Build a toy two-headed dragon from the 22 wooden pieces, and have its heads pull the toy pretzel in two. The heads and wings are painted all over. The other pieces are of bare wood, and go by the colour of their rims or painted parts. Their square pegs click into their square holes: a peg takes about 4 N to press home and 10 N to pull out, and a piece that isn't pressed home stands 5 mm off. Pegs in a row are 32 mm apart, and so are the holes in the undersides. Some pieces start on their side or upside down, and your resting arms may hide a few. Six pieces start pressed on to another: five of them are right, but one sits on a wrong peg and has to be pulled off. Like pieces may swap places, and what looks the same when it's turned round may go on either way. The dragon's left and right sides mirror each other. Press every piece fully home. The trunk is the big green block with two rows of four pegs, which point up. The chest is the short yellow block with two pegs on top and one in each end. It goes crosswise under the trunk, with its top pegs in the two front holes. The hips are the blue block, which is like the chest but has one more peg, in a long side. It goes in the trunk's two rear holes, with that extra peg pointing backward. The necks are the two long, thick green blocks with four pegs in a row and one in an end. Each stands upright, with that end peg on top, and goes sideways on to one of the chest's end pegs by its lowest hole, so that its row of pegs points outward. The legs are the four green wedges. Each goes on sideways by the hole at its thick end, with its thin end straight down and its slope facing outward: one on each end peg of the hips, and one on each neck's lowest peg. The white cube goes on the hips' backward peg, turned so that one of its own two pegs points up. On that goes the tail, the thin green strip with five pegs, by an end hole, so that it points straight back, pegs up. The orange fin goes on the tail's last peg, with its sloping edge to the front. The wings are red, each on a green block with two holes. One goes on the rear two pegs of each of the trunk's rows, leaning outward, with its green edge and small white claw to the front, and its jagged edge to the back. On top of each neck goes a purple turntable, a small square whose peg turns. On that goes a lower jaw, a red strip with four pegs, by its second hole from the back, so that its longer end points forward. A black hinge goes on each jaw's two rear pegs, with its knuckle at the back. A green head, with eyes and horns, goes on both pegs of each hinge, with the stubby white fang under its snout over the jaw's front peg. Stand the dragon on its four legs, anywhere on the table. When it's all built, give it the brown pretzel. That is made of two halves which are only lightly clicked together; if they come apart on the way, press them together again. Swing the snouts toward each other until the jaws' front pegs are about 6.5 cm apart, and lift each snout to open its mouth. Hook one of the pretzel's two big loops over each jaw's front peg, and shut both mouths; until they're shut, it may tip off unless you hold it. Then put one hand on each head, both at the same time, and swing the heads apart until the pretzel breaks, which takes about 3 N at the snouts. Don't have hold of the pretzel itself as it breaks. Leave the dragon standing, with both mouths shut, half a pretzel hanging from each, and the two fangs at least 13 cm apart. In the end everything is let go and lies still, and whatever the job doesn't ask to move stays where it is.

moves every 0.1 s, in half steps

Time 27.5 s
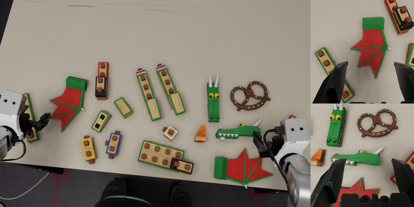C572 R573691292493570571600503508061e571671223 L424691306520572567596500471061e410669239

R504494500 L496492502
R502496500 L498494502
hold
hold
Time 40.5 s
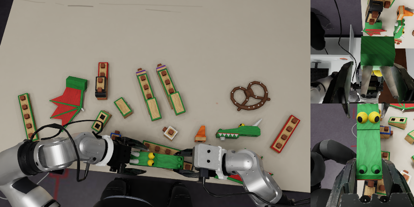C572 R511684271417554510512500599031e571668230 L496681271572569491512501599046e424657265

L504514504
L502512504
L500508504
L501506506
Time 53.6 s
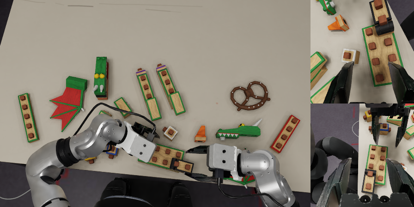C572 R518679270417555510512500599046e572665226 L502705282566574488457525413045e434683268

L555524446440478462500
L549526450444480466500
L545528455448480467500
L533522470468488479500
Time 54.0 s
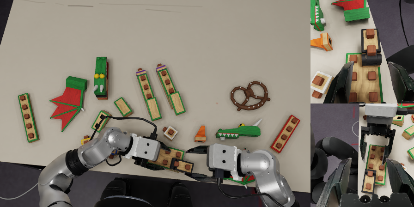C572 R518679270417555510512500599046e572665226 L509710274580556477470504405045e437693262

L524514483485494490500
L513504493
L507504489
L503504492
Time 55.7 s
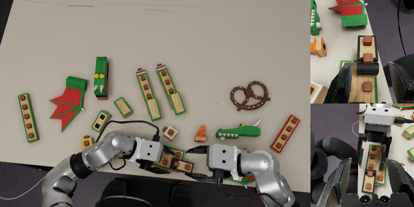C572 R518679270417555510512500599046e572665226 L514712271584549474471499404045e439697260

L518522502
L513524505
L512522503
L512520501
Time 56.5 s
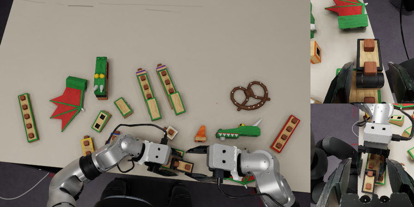C572 R518679270417555510512500599046e572665226 L519717271584548474471499404045e443699259

L506514503
L504512502
L502508504
L500506504
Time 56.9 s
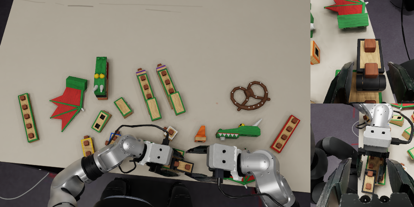C572 R518679270417555510512500599046e572665226 L519718270584548474471499404045e443699259

L498506504502500500460
L498506504502500500460
L498504502502500500469
L498506502500498502470
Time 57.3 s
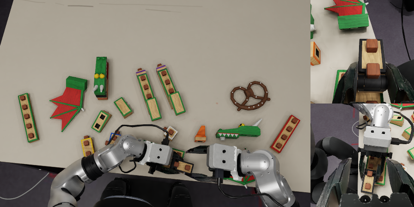C572 R518679270417555510512500599046e572665226 L520718271584547474471499404031e444699259

L498506502500498502470
L498504502500498502470
L498504502
L498504502
L498504502
L498504502
L498504502
L498504502
L498504502
L498504502
L498498502
L498494502
L498480500
L498464500
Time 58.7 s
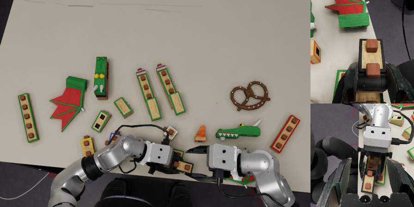C572 R518679270417555510512500599046e572665226 L519717271583550475472499404031e444699259

R500500502 L496446502498502496490
R500500504498502502500 L494434503495502488490
R501500514490506505510 L477418513486502477490
R503500524485510508510 L462406520478502466490
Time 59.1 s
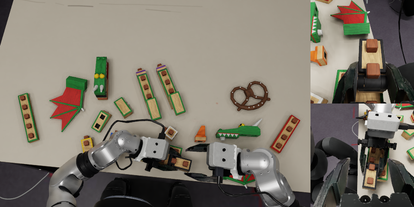C572 R518679271417555510512501599050e572665227 L518710272585546475473496404031e443698261

R504502534477516509521 L455390535471502457490
R504508538473520509517 L456382543466502449490
R503512544472524505516 L463374552466502447490
R501516548472524503508 L468368556466502447490
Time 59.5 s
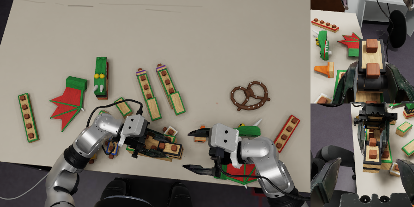C572 R518679277416553512522513597074e571664232 L510694279593520469472484405031e440696261

R491518551474522501500 L475372549471502451490
R485522552476520499500 L480382540471502455490
R484522534484514498500 L486420522483502470490
R488520517490508497500 L491452509492502483490
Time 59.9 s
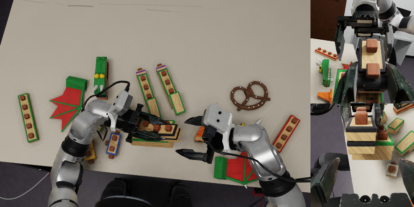C572 R516681286418554516533523592078e568666241 L508676287595493469468475408031e443693265

R492512505 L494476499499502492490
R494502503 L498480496501504494490
L498480496503502494490
R496496500 L498482496503502494490
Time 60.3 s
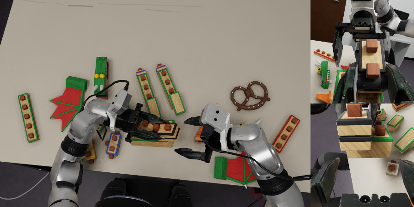C572 R515683287419556516535525590078e568666242 L507675287595490469468474409031e443693266

R496496500 L498486498503502494490
R496496500 L500490498
L500494498
hold
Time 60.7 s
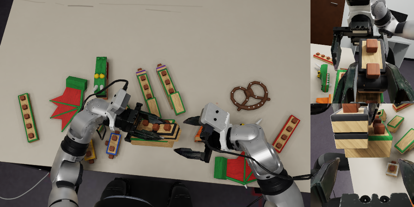C572 R515683287418555516534525591078e568666242 L507673287594489468466477409031e443693266

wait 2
R486502503
R475506507
R477508507
R480512502
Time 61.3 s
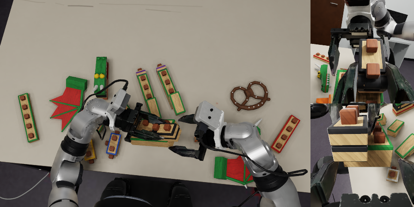C572 R512683288418555517535524591078e567668244 L507673287594489468466477409031e443693266

R482512502
R480510502
R484508502
R486508501
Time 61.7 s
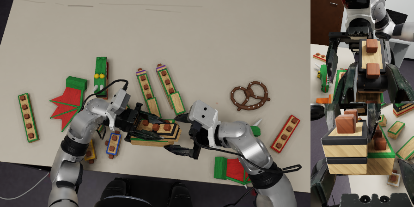C572 R509684289418555517535525591078e565669246 L507673287594489468466477409031e443693266

R486510501
R486508500
R488506499
R490506499
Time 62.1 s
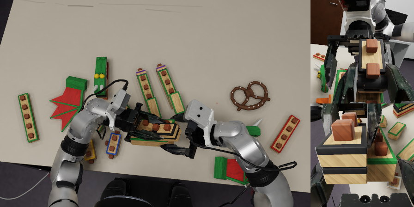C572 R507685290418555517535525590078e564670248 L507673287594489468466477409031e443693266

R494504499
R498504498
R498502498500500500460
R498502498500500500460
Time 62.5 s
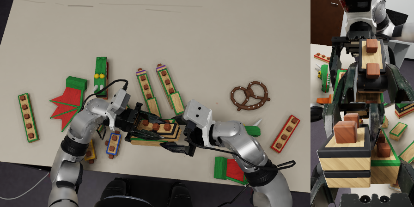C572 R506685289418555516534525590065e564670248 L507673287594489469467477409031e443693266

R500502500500500500460
R500502500500500500460
R500502500500500500460
R500502500500500500460
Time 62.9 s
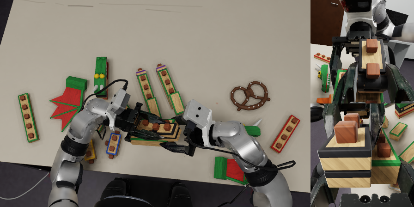C572 R506685289418555516534525590064e564670248 L507673287594489469467477409031e443693266

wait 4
R504510498496502496490 L498492502502500498490
R510520495491504493490 L496484502504500496490
R513526495489504491490 L494480505505498493490
R515532494487506489490 L494476505507498491490
R517532494487506489490 L492472505507498489490
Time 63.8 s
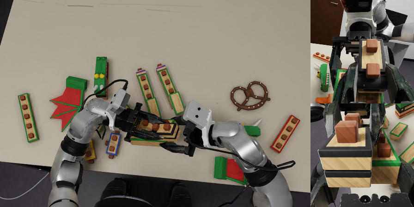C572 R506685289418554516534525591064e564670248 L507674287594489468466476409031e443693266

R519534494487506489490 L493470507509498489490
R521534492487506489490 L493468507509498489490
R523536491487506487490 L491468507509498491490
R513522495495504494490 L494476505506500495490
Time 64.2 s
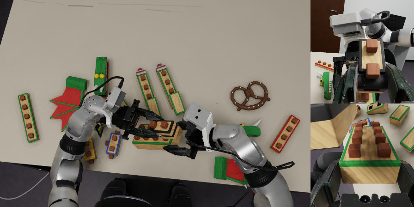C572 R509692288422561514539530587064e565671247 L506669287593485468465482408031e443692267

R498488500509498505490 L499502506497498506490
R496480500511496509490 L499508508493498509490
R494474505513496509490 L499514508493498511490
R494474505513496509490 L501516508493498511490
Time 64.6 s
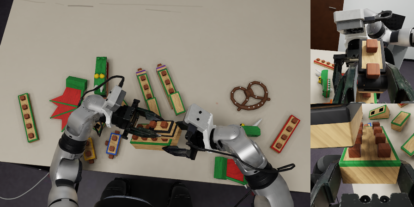C572 R508690287419557515536528589064e565672246 L505669287593487467465479409031e443691267

R498480504511498505490 L501514506495498509490
R500486502506498503490 L501508506496496504490
R500490502 L501506506
R502492502 L501506506
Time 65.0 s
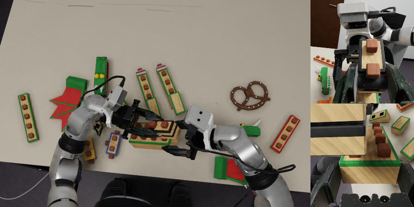C572 R507689287418555515535527590064e565672245 L506670288594488467465478409031e443691267

R502492504 L500504504
R502492504 L500504502
R500494504
R500496504
